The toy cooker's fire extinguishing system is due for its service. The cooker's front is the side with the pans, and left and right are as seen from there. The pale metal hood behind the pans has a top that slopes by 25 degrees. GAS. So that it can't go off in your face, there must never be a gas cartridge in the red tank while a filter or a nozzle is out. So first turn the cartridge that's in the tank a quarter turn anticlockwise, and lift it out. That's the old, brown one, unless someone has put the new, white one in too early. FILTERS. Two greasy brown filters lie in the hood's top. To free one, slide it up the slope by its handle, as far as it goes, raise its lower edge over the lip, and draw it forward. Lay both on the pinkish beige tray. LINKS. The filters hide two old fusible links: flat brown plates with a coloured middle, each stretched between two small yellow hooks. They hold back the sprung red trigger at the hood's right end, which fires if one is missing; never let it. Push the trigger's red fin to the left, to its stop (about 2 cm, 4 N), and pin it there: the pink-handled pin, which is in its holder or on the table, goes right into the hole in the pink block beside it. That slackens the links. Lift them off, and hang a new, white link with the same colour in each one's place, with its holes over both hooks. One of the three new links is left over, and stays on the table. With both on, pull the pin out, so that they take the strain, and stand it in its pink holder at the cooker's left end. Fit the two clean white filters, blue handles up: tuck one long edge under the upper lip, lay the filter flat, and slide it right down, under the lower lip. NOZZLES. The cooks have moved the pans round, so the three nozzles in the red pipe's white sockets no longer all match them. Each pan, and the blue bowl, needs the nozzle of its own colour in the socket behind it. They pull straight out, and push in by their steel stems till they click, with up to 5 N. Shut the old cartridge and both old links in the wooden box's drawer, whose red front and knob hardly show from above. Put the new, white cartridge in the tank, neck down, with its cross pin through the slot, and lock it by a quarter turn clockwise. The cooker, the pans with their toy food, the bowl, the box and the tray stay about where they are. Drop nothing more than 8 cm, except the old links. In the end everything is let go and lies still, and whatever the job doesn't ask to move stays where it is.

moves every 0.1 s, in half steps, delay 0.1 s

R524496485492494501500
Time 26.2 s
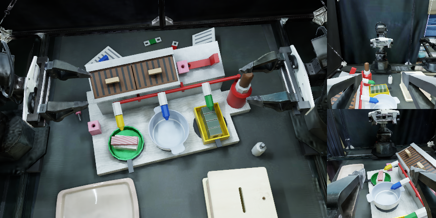C565 R538627322400501493493505600063 L459625320600496503497501600063

R545490471485488504500
R551490446483476502500
R546492429484470501500
R535496434488472499500
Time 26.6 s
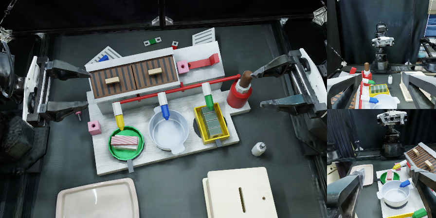C565 R545625315401498483483512598063 L459625320600496503497501600063

R532498431491470498500
R533500427492468497500
R530502435494470495500
R531504433494470495500
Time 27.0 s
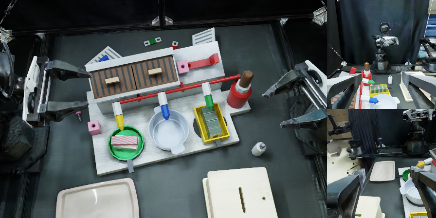C565 R551625303406499465466515593063 L459625320600496503497501600063

R536504429495468494500
R533502437495470494500
R537504438495470494483
R541506436496468492483
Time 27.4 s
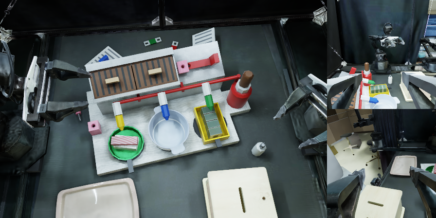C565 R556626293414501450451518585056 L459625320600496503497501600063

R538504441498472493490
R542510441499470492500
R547510438498468489500
R542510444500472490500
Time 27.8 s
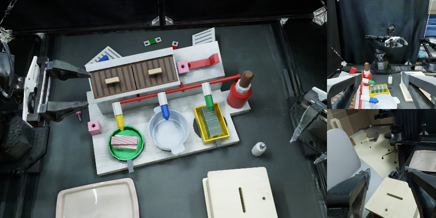C565 R565628281426505433435521573047 L459625320600496503497501600063

R544512445501472488500
R549516442502470487500
R544512448501474488500
R546516449505474486500
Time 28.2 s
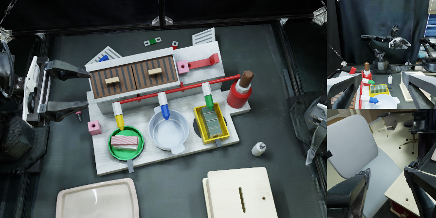C565 R572632273437511423426524563047 L459625320600496503497501600063

R547522448508474483500
R542516454506478485500
R541524456510480483500
R539534455516482479500
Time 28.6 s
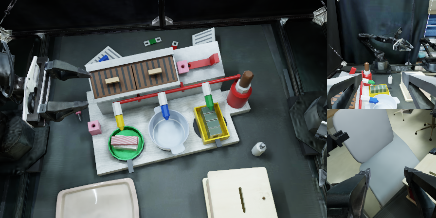C565 R579638267450522416421528555047 L459625320600496503497501600063

R533524463512486484500
R525532467516492482500
R519542469524496478500
R513554472531500476500
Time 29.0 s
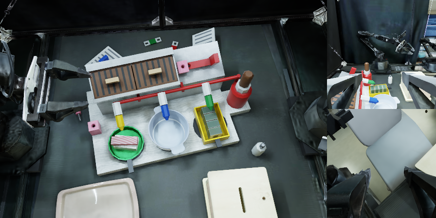C565 R584649261460542418424535555047 L459625320600496503497501600063

R505554476531502479500
R495552484530508480500
R487550488530514477500
R483544492529518479500
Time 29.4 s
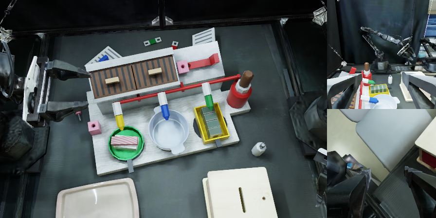C565 R584660260463561430432533565047 L459625320600496503497501600063

R478540496527520481500
R474534498525522484500
R470532500525526484500
R464528505524530485500
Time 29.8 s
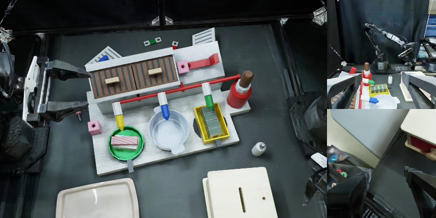C565 R580669261463577448446528580047 L459625320600496503497501600063

R461526508524532488500
R457520510522534491500
R457518510520532493500
R458518516522534494500
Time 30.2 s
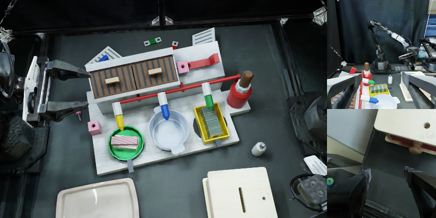C565 R574676265461587469466517592047 L459625320600496503497501600063

R460516517520532497500
R470508510513522500500
R476502509509518502500
R480502510507516500500
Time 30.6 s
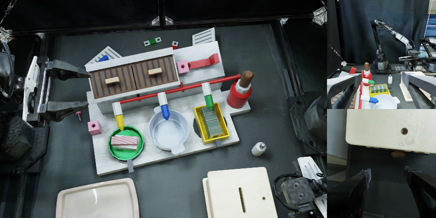C565 R569681269460591487483506598047 L459625320600496503497501600063

R483500510507514500500
R485498506504512501500
R486498505504510501500
R488496506502508501500
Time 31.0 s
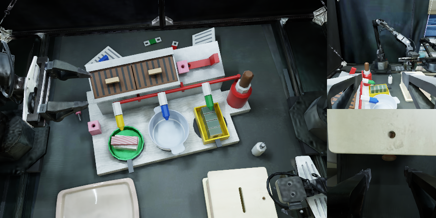C565 R568683272460592494488501599047 L459625320600496503497501600063

R489496504502508501500
R491496506502508501500
R492494501
R492490497
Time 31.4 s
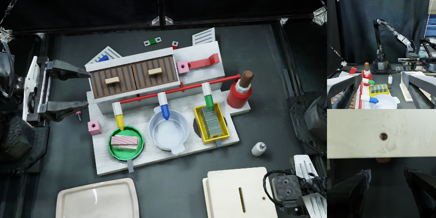C565 R567684274461592498492499600047 L459625320600496503497501600063

R494488495
R494488495
R493488492
R493488492
R493488492
R493488492
R493488492
R493488492
R493488492
R493488492
R493488492
R496490495
R497492498
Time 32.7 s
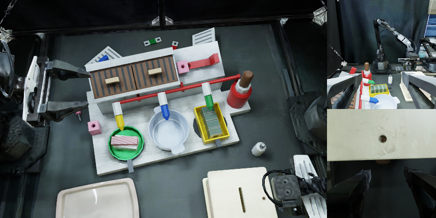C565 R567683273460592498493499600047 L459625320600496503497501600063

R498494499
R498494499
R500494497
R500494497
R500494497
R498494496
R500494497
R498496499
R498494496
R498494496
R498496499
R494510495
R486526492
R482538494
R481544498
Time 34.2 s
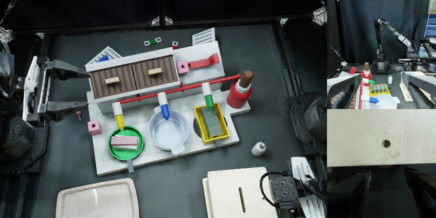C565 R564686272459591497493500600047 L459625320600496503497501600063

R488536503
R494526505
R500518507502498501460
R501512508502500501460
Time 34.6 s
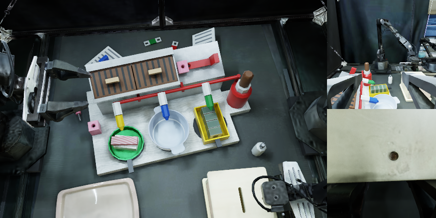C565 R562690271459591496493501600029 L459625320600496503497501600063

R503508510502500501468
R505506506501498498477
R507506508501498498477
R505506506501500498477
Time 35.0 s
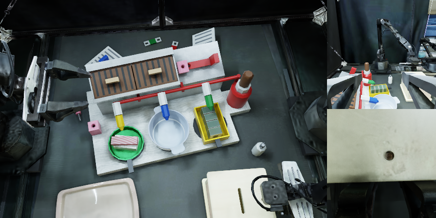C565 R562690271458591497493501600025 L459625320600496503497501600063

R515506506
R524506508
R547506511
R566506512
R573506513
R574506511
